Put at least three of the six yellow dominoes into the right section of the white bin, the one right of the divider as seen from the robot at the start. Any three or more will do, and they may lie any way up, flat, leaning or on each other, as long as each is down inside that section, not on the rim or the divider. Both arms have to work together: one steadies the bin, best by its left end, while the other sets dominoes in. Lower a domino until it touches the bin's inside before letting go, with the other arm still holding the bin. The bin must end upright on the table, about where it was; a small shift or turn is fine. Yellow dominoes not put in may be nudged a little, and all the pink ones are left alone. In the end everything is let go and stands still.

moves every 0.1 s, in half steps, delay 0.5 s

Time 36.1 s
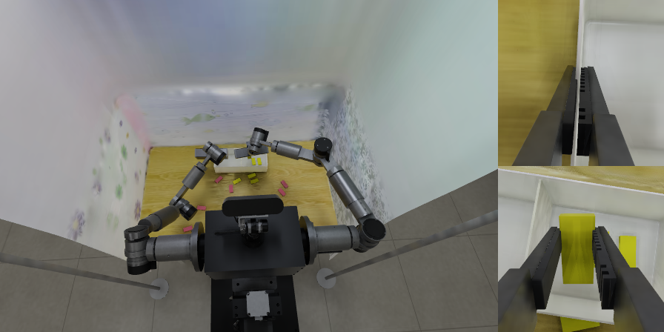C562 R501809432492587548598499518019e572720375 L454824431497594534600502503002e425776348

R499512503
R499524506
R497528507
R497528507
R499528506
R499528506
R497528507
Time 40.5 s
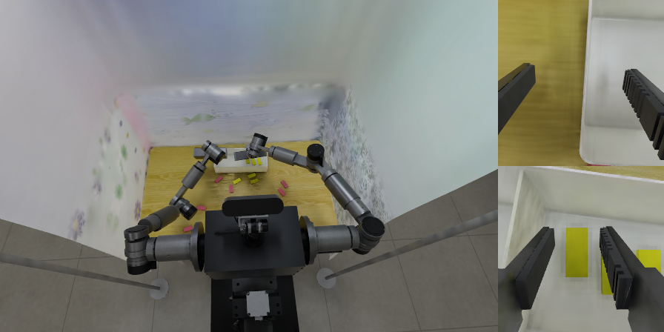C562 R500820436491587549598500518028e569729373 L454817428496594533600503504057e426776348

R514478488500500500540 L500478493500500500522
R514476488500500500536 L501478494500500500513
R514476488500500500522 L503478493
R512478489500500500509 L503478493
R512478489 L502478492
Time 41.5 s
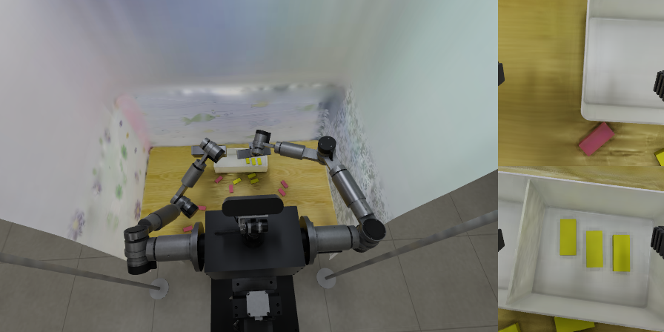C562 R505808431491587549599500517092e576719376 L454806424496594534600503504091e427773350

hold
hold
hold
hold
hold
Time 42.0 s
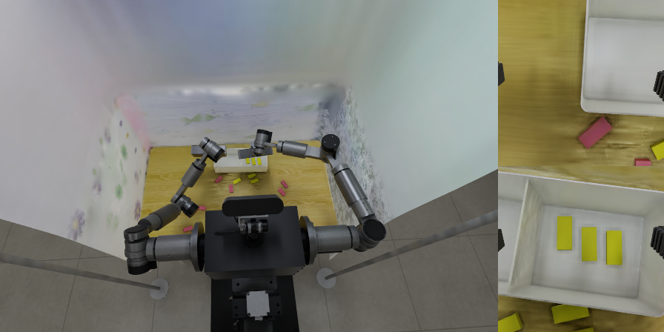C562 R506806430491587549599500517092e578717377 L454805423496594534600503504091e428773350

hold
hold
hold
hold
hold
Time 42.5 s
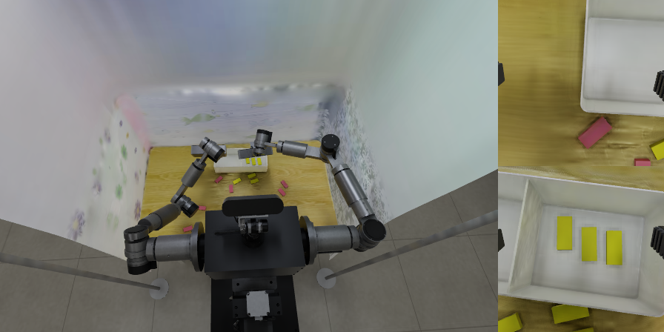C562 R506806430491587549599500517092e578717377 L454805423496594534600503504091e428773350

hold
hold
hold
hold
hold
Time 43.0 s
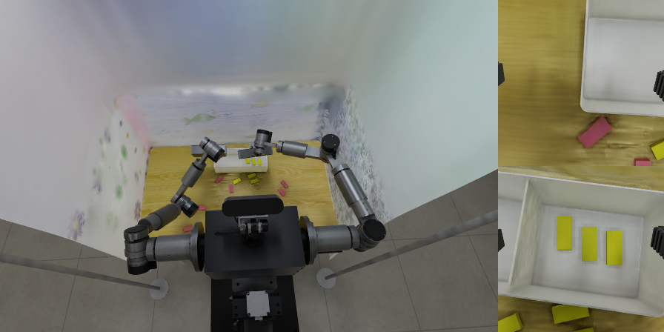C562 R506806430491587549599500517092e578717377 L454805423496594534600503504091e428773350

done
